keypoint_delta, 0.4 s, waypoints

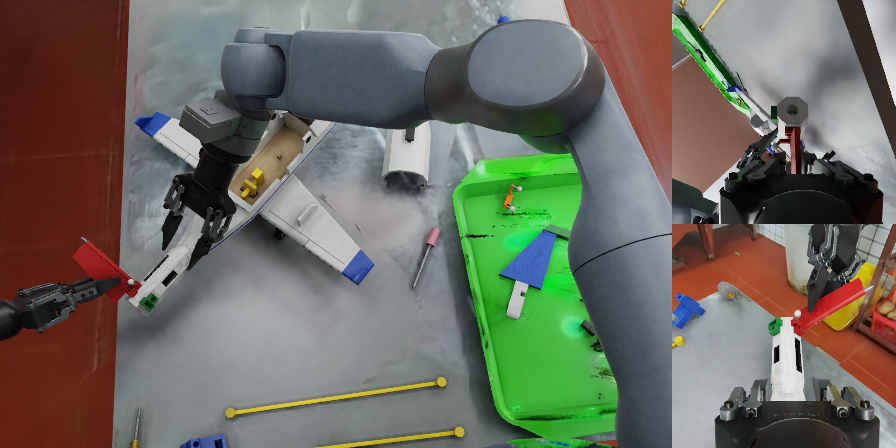R -222 820 319, -44 71 -55, -79 -2 61, 46. L -302 791 270, 80 34 49, -56 70 44, 16. Camera 900, 0 91 41, 100 0 0

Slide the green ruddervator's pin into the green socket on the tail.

R540434546523527523515526528 L450419470497502502502496498
